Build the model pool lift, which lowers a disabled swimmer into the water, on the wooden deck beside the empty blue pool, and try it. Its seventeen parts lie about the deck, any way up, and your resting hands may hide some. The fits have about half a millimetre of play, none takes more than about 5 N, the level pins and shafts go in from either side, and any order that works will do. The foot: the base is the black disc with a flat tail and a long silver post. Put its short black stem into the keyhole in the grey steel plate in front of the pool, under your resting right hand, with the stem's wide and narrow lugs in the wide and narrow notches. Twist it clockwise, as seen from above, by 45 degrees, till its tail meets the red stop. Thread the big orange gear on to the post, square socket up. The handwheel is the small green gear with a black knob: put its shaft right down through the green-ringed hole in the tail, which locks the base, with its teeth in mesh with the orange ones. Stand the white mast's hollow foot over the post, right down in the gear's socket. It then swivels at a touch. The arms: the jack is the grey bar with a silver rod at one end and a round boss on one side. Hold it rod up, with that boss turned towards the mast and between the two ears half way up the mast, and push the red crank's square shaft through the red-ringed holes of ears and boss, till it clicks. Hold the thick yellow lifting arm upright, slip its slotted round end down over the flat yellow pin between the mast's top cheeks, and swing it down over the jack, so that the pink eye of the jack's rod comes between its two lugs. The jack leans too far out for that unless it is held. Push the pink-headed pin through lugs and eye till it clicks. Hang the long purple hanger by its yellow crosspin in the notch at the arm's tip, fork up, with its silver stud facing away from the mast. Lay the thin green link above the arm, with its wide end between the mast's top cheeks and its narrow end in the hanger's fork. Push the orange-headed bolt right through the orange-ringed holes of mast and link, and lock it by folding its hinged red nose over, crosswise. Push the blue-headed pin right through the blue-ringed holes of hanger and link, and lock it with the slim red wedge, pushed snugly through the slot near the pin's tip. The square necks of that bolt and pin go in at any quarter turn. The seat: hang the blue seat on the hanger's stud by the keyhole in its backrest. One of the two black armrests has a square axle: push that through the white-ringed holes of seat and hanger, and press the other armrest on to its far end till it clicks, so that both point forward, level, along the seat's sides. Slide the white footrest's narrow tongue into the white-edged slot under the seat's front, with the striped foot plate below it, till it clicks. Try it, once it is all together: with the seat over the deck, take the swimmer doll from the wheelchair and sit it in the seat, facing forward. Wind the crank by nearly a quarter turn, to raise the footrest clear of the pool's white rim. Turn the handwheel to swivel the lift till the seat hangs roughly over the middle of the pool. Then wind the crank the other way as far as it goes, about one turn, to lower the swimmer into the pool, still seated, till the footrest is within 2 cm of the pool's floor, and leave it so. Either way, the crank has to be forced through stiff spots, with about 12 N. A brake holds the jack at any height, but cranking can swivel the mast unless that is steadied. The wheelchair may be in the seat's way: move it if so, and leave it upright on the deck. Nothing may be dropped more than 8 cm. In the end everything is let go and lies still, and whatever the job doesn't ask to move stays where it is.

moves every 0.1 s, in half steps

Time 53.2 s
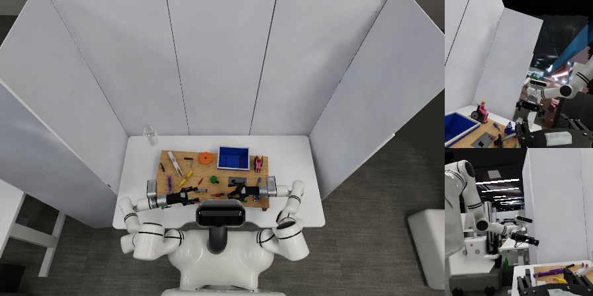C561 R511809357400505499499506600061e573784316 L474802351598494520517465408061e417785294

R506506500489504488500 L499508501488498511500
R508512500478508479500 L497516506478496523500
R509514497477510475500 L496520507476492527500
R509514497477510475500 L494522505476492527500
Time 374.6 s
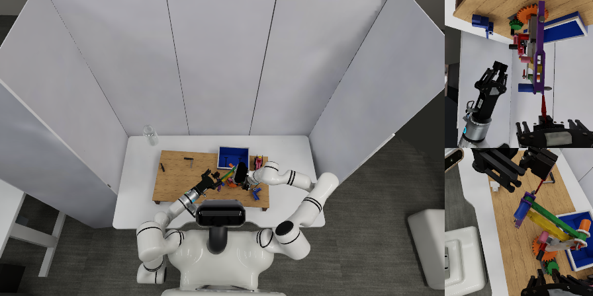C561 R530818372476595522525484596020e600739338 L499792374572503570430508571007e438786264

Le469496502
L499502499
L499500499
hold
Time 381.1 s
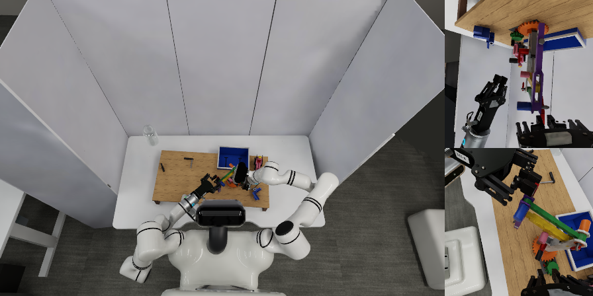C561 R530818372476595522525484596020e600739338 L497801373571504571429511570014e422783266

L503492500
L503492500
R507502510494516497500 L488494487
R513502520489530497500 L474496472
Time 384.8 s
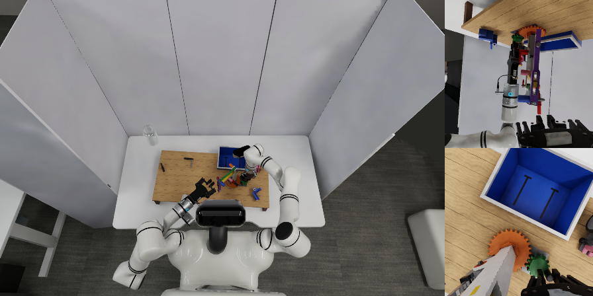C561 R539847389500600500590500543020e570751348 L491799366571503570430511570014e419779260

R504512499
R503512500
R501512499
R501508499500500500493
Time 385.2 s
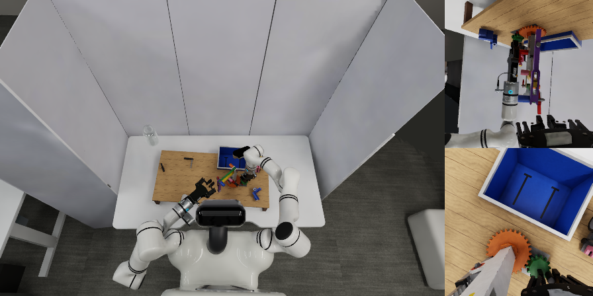C561 R539849389500600500590501543019e569752347 L491799366571503570430511570014e419779260

R501506499500500500493
R503504500501500499482
R501502499500500500486
R501502499500500500488
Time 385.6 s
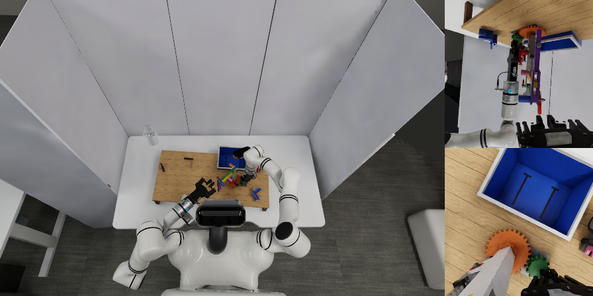C561 R539849389500600500590500543012e569753347 L491799366571503570430511570014e419779260

R501502499500500500488
R500500500500500500488
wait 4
R500500503
R500500508
R497500511
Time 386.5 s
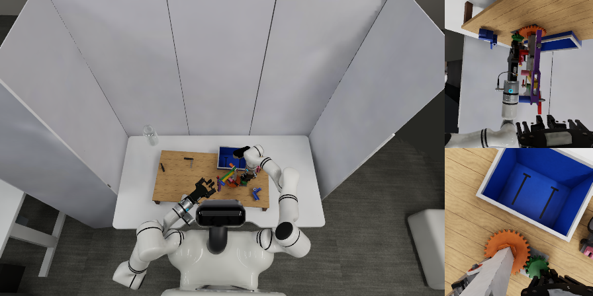C561 R540850389500600500590500543012e568752347 L491799366571503570430511570014e419779260

R494500514
R494500511
R491500508
R491500508
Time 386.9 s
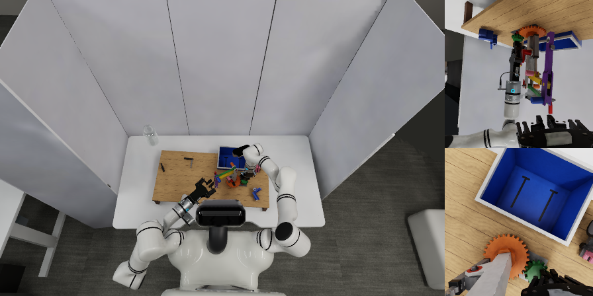C561 R539850391500600500590500543012e565752348 L491799366571503570430511570014e419779260

R488500508
R487500507
R488500505
R489500502
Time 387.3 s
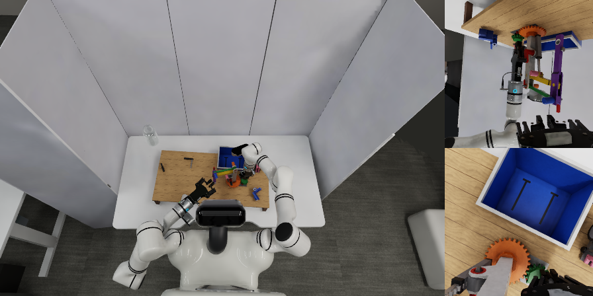C561 R538850393500600500590500543012e563751348 L491799366571503570430511570014e419779260

R492500500
R494500500
R496500498
R496500498
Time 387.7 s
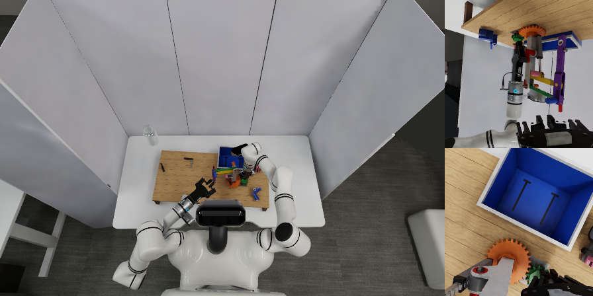C561 R537850393500600500590500543012e562751348 L491799366571503570430511570014e419779260

R496500498
hold
hold
hold
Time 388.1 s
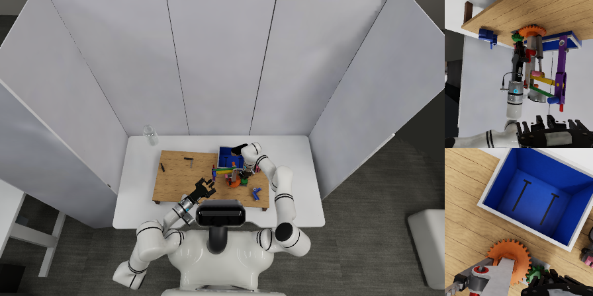C561 R537849393500600500590500543012e562751348 L491799366571503570430511570014e419779260

hold
hold
hold
R499500499500500500514
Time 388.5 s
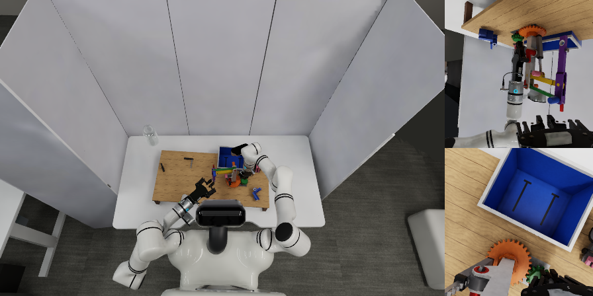C561 R537849393500600500590500543013e562751348 L491799366571503570430511570014e419779260

R499500499500500500508
R501500499500500500506
R508498503
R507496504
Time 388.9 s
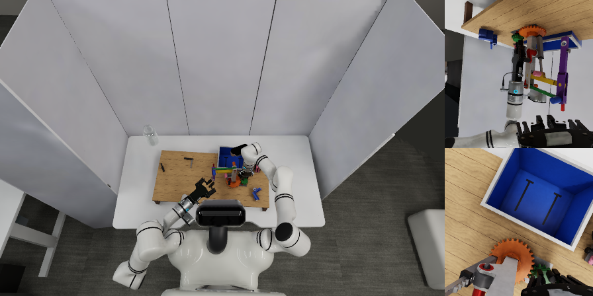C561 R536849392499600500590501543020e563751348 L491799366571503570430511570014e419779260

R507498504
R506498503
R506498503
R504500502
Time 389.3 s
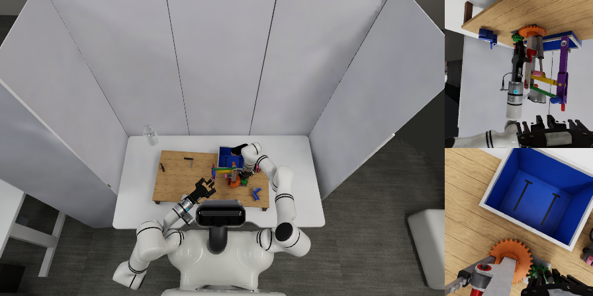C561 R537849393500600500590500543020e563751349 L491799366571503570430511570014e419779260

R503476500499496499500
R503452497499494499500
R504452496500480494500
R512468489499468490500
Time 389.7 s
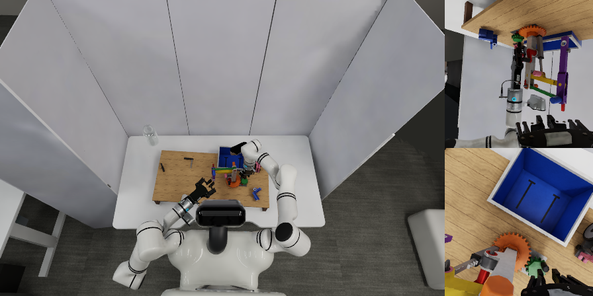C561 R538842391503600499585498552020e565748350 L491799366571503570430511570014e419779260

R515480486498464489500
R513486488498464489500
R512488486498464489500
R512486486498464489500
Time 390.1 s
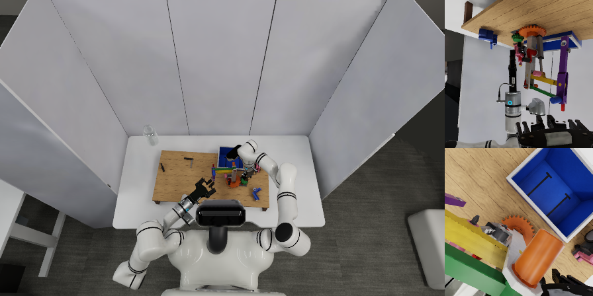C561 R540839388511599499568493573020e565746350 L491799366571503570430511570014e419779260

R513486488498464489500
R512488486498464489500
R512490486496464490500
R512492486496464490500
